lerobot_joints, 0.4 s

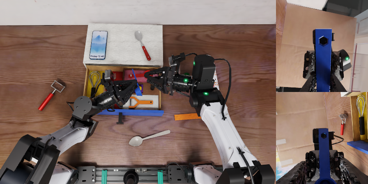R joints 5 82 54 -5 -66 63, 337 -69 258, 28 93 -24, -11 -22 -97, 37. L joints -27 91 29 73 36 -110, 317 -15 247, 46 -88 14, 12 22 97, 15. Camera 75 -21 866, 32 -1 -95, -1 -100 1
{"right_j1.pos": 5.3, "right_j2.pos": 81.6, "right_j3.pos": 54.5, "right_j4.pos": -5.0, "right_j5.pos": -65.6, "right_j6.pos": 62.6, "right_grip.pos": 40, "left_j1.pos": -27.1, "left_j2.pos": 91.0, "left_j3.pos": 28.6, "left_j4.pos": 72.7, "left_j5.pos": 36.3, "left_j6.pos": -109.6, "left_grip.pos": 16}

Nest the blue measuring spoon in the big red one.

{"right_j1.pos": 11.6, "right_j2.pos": 82.5, "right_j3.pos": 51.6, "right_j4.pos": 3.6, "right_j5.pos": -59.6, "right_j6.pos": 68.9, "right_grip.pos": 41, "left_j1.pos": -27.1, "left_j2.pos": 91.1, "left_j3.pos": 28.6, "left_j4.pos": 72.8, "left_j5.pos": 36.3, "left_j6.pos": -109.6, "left_grip.pos": 0}
